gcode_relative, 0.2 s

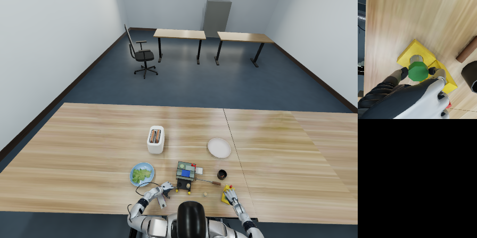R 211 -309 65, 13 -16 -98, 93 36 6, 33, tips 8 75 135, 8 123 135, -5 80 89, -20 82 88, -33 86 82. L 223 97 17, -30 -37 -88, 77 -63 1, 70, tips -11 59 136, -15 147 129, 7 81 87, 20 83 85, 34 87 79. Camera -50 65 1147, 68 1 -74, 6 -100 3

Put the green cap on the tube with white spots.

T1 G91 G1 X0.0 Y0.1 Z-0.2 A0.0 B0.0 C0.0 S10.5
T2 G91 G1 X0.0 Y0.0 Z0.0 A0.0 B0.0 C0.0 S72.0
